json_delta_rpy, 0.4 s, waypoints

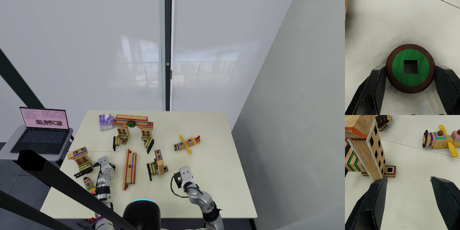R 311 -139 150, 83 31 -47, 34 -94 -1, 49. L 415 294 13, 61 33 -72, 48 -88 0, 51. Camera -62 -68 1000, 68 -4 -73, -3 -100 2

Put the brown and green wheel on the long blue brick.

{"right": {"position": {"x": -0.1, "y": 0.0, "z": -0.2}, "rotation": {"roll": 0.0, "pitch": 0.1, "yaw": 0.0}}, "left": {"position": {"x": 0.1, "y": 1.7, "z": 1.9}, "rotation": {"roll": 0.5, "pitch": 0.0, "yaw": 0.4}, "grip": 0.12}}
